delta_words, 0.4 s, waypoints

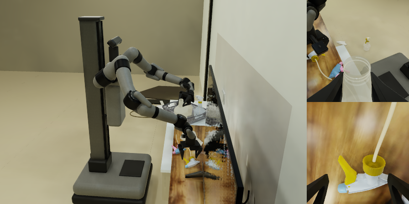R 206 850 1406, -2 100 2, 98 1 20, 81. L 179 636 1700, -54 35 -77, -83 -8 54, 35. Base. Camera 892, 0 34 94, 100 0 0

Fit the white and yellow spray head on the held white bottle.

R right 2 down 21 away 1 tipaway 0 close 1 L right 2 down 7 away 58 tipnear 5 ccw 3 tipleft 5 close 35
